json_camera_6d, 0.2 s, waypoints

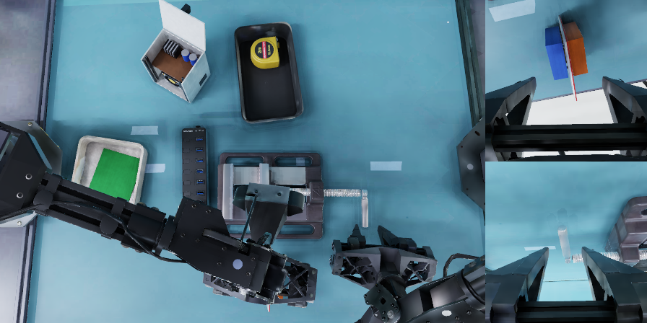R 217 123 726, 5 -41 91, -100 -7 3, 33. L 35 187 657, 12 33 94, 98 11 -17, 69. Camera 806, -3 -22 -98
{"right": {"position": [0.217, 0.123, 0.726], "rotation": [-0.050, 0.910, 0.412, -0.997, -0.067, 0.025], "gripper": 0.033}, "left": {"position": [0.035, 0.187, 0.657], "rotation": [0.157, -0.939, 0.307, 0.980, 0.110, -0.165], "gripper": 0.069}}

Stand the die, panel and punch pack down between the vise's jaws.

{"right": {"position": [0.221, 0.122, 0.735], "rotation": [0.027, 0.850, 0.526, -0.999, 0.004, 0.046], "gripper": 0.032}, "left": {"position": [0.043, 0.193, 0.659], "rotation": [-0.009, -0.979, 0.204, 1.000, -0.011, -0.008], "gripper": 0.070}}
